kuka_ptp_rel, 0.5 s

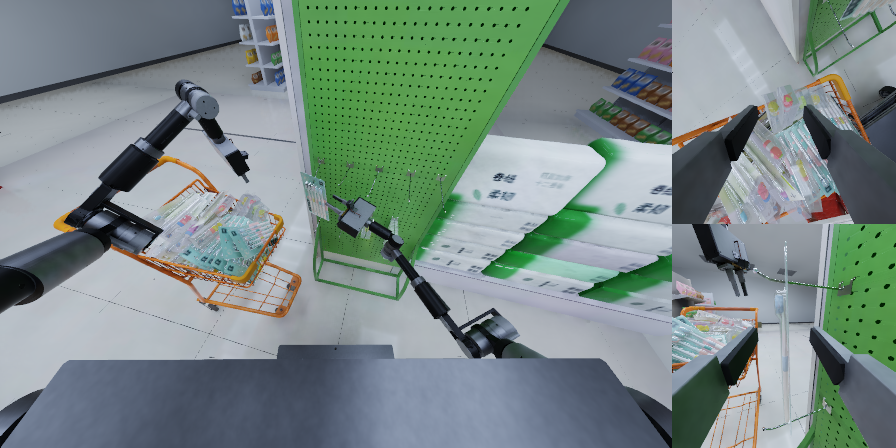R joints 123 -89 -117 -57 127 37 -110, 700 14 837, 54 82 18, 83 -55 1, 44. L joints -152 -72 137 -82 -46 106 5, 738 349 929, 23 0 -97, -72 -68 -17, 39. Torso joints 416. Base. Camera 145 0 1358, 64 0 -77, 0 -100 0

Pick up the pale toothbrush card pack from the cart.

R: GRIP(44.0)
L: PTP_REL {A1 -2.19, A2 4.87, A3 -19.77, A4 23.64, A5 -5.78, A6 3.48, A7 -13.28}
L: GRIP(40.3)
